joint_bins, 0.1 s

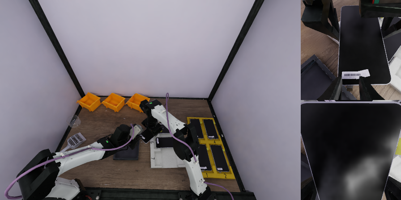R joints 35 127 116 -79 -1 80, 350 -58 103, -2 0 -100, -71 -70 1, 76. L joints -44 85 45 3 2 1, 299 20 126, 56 -57 -61, -72 -70 -1, 19. Camera -83 -48 859, 69 0 -73, 2 -100 1

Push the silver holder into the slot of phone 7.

128 128 128 128 128 128 102 128 127 128 127 128 128 55
